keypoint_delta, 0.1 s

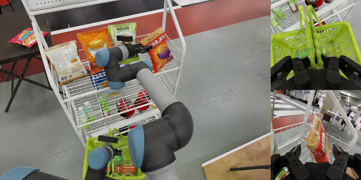R 49 611 823, 72 26 65, 70 -34 -63, 70. L -131 955 381, 7 88 46, 99 0 -15, 0. Camera 1656, -1 77 64, 100 1 0

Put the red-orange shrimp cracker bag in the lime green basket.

R510502508498501502504498495 L500500500504500500495500501
